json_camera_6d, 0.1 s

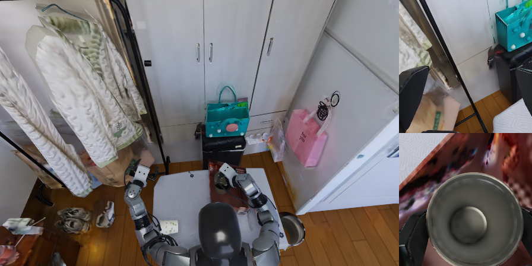R 109 230 1031, -53 14 83, 64 -58 50, 75. L -236 146 970, 23 -64 73, 91 40 7, 81. Camera 1063, -1 -63 -77
{"right": {"position": [0.109, 0.230, 1.031], "rotation": [-0.557, -0.801, -0.222, 0.637, -0.583, 0.505], "gripper": 0.075}, "left": {"position": [-0.236, 0.146, 0.970], "rotation": [0.338, -0.655, -0.676, 0.913, 0.402, 0.067], "gripper": 0.081}}

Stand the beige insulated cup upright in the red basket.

{"right": {"position": [0.113, 0.238, 1.042], "rotation": [-0.561, -0.801, -0.209, 0.643, -0.581, 0.499], "gripper": 0.072}, "left": {"position": [-0.236, 0.146, 0.970], "rotation": [0.337, -0.655, -0.677, 0.913, 0.402, 0.066], "gripper": 0.082}}
